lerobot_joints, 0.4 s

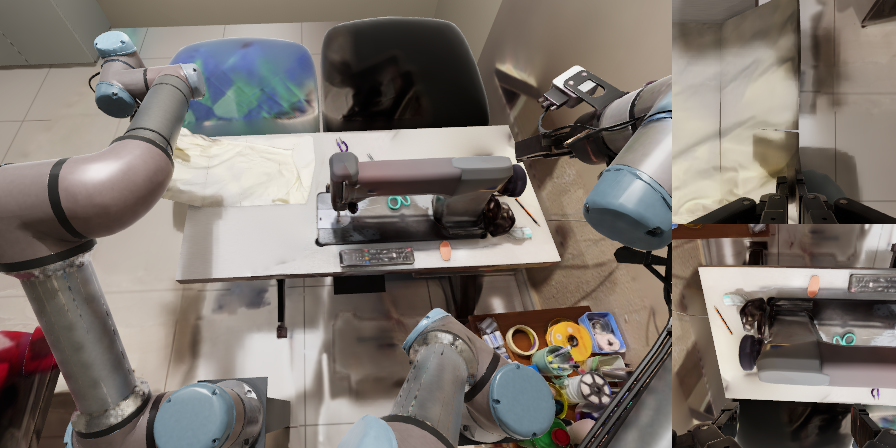R joints 45 -128 111 -95 -71 -40, 371 -336 425, 49 -2 -87, 0 100 -2, 88. L joints 97 -46 64 -107 -90 8, 744 500 95, -1 0 -100, 1 100 0, 9. Camera 2 41 889, 48 -3 -88, -5 -100 0
{"right_j1.pos": 45.5, "right_j2.pos": -127.7, "right_j3.pos": 111.2, "right_j4.pos": -95.5, "right_j5.pos": -71.0, "right_j6.pos": -40.5, "right_grip.pos": 100, "left_j1.pos": 96.5, "left_j2.pos": -46.4, "left_j3.pos": 64.0, "left_j4.pos": -106.7, "left_j5.pos": -89.6, "left_j6.pos": 7.9, "left_grip.pos": 10}

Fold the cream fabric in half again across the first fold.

{"right_j1.pos": 45.5, "right_j2.pos": -127.7, "right_j3.pos": 111.2, "right_j4.pos": -95.5, "right_j5.pos": -71.0, "right_j6.pos": -40.5, "right_grip.pos": 100, "left_j1.pos": 92.5, "left_j2.pos": -51.2, "left_j3.pos": 58.1, "left_j4.pos": -95.5, "left_j5.pos": -89.6, "left_j6.pos": 3.4, "left_grip.pos": 0}
